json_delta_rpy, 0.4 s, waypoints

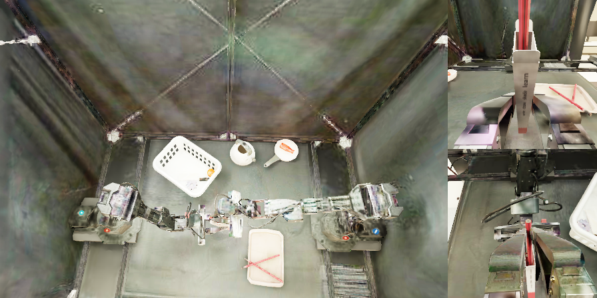R -27 48 272, -4 83 -56, 100 4 -1, 3. L -21 4 128, 5 -100 -5, -100 -5 0, 16. Camera -224 2 1234, 44 1 -90, 3 -100 0

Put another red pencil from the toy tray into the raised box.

{"right": {"position": {"x": 4.5, "y": -14.3, "z": -52.3}, "rotation": {"roll": -0.2, "pitch": 1.5, "yaw": -1.0}, "grip": 0.00}, "left": {"grip": 0.01}}
